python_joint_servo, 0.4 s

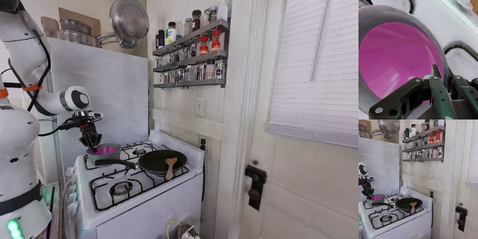R joints 26 -15 30 -160 -9 141 22, 236 257 132, 12 -22 -97, -61 75 -25, 11. Camera 151 -570 442, 63 76 -18, 77 -64 3
arm.servo_j([0.452, -0.257, 0.521, -2.793, -0.163, 2.455, 0.391])
arm.gripper.move(0.011)

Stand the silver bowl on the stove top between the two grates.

arm.servo_j([0.390, -0.172, 0.578, -2.802, -0.309, 2.551, 0.514])
arm.gripper.move(0.000)
